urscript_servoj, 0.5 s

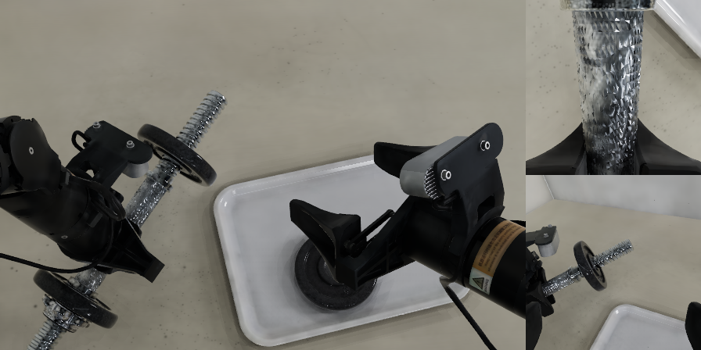R joints 37 69 -23 -19 -22 30, 268 -77 212, 68 63 -38, 59 -77 -22, 100. L joints -20 102 -53 -23 41 36, 282 138 62, 1 -27 -96, -64 -74 20, 21. Camera 9 15 707, 48 -4 -87, -7 -100 0
servoj([0.6405, 1.1961, -0.4090, -0.3263, -0.3902, 0.5169]) # right
rq_move(0) # right
servoj([-0.3471, 1.7761, -0.9187, -0.4029, 0.7076, 0.6364]) # left
rq_move(202) # left

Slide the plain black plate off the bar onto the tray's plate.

servoj([0.6117, 1.4346, -0.5091, -0.5837, -0.7802, 0.8922]) # right
servoj([-0.2317, 1.5962, -0.8533, -0.7727, 0.7551, 1.2956]) # left
rq_move(255) # left
